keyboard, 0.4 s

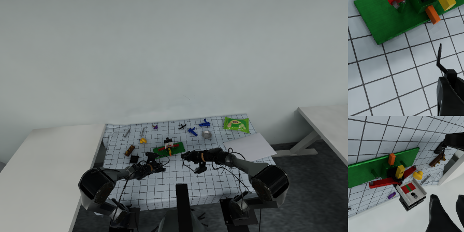R 40 781 370, -72 63 30, -69 -58 -43, 22. L -116 884 354, 37 81 45, 92 -25 -30, 9. Camera 984, -2 75 66, 100 3 0

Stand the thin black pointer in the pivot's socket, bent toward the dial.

R> x1 L> d33 r16 s1 i9 e13 x9
